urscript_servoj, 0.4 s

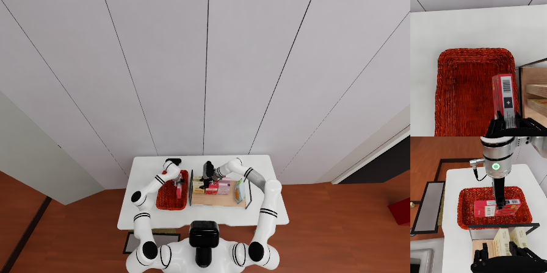R joints 81 73 -146 -65 -52 -60 128, 401 3 269, 3 54 -84, 100 -4 1, 42. L joints -64 -88 -67 -63 -63 92 140, 446 157 171, 17 -4 -98, -1 -100 4, 19. Camera -67 15 1344, 62 -3 -78, -1 -100 3
servoj([1.4195, 1.2707, -2.5538, -1.1263, -0.9034, -1.0420, 2.2342]) # right
rq_move(83) # right
servoj([-1.1140, -1.5332, -1.1715, -1.1055, -1.1031, 1.5975, 2.4385]) # left
rq_move(177) # left

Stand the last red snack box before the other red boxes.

servoj([0.9051, 0.9410, -2.2817, -1.5574, -0.6775, -0.9563, 1.9925]) # right
rq_move(82) # right
servoj([-1.3031, -1.4627, -1.3401, -0.7841, -1.2346, 1.7915, 2.3229]) # left
rq_move(187) # left
